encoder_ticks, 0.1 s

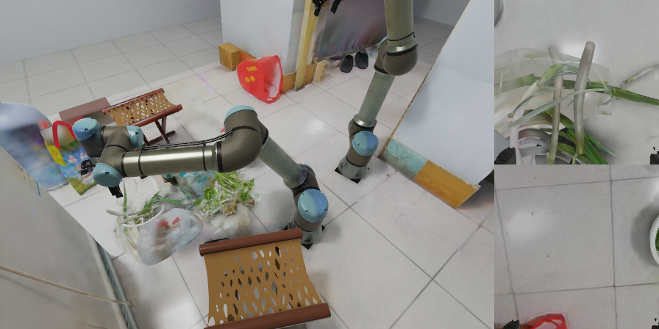R joints -61 -91 -26 -145 80 47, 360 -246 698, 20 -7 -98, 31 95 0, 87. L joints -44 -129 -54 -84 92 161, 626 710 226, 3 6 -100, 91 -41 0, 88. Camera -152 790 1014, 45 -49 -74, -74 -67 0
1353,1018,1747,396,2963,2581,87,1550,582,1437,1087,3089,3881,88

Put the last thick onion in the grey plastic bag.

1353,1018,1747,396,2963,2581,87,1550,582,1452,1073,3090,3882,88
